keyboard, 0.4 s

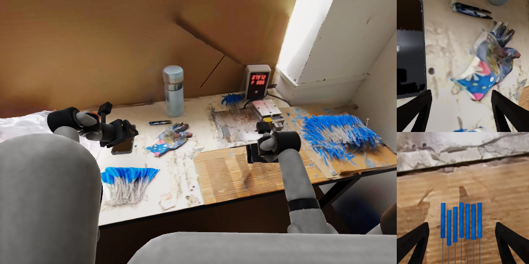R 230 608 462, -2 87 48, 100 0 4, 71. L -258 530 497, 40 74 55, 87 -49 3, 62. Base. Camera 629, 0 72 70, 100 0 0

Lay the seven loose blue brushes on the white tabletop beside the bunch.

R> a3 f7 w4 x6 L> x1
